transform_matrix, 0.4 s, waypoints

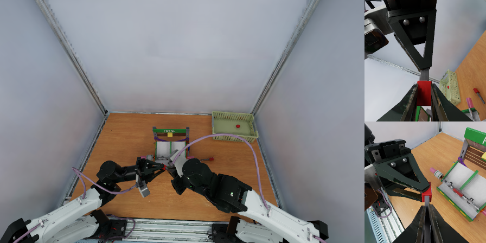R 167 -12 327, 46 70 -55, 78 -61 -13, 5. L 185 24 314, 16 -98 13, -29 -17 -94, 17. Camera -51 -64 895, 63 2 -77, 3 -100 0
right matrix: 0.423 0.782 0.459 0.167 0.371 -0.611 0.699 -0.012 0.827 -0.126 -0.548 0.327; gripper: 0.005
left matrix: -0.944 -0.286 0.161 0.185 -0.114 -0.174 -0.978 0.024 0.308 -0.942 0.132 0.314; gripper: 0.017

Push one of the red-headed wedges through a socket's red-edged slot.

right matrix: 0.420 0.785 0.455 0.167 0.372 -0.606 0.703 -0.012 0.828 -0.126 -0.547 0.327; gripper: 0.000
left matrix: -0.944 -0.293 0.154 0.185 -0.107 -0.171 -0.979 0.025 0.313 -0.941 0.130 0.314; gripper: 0.033
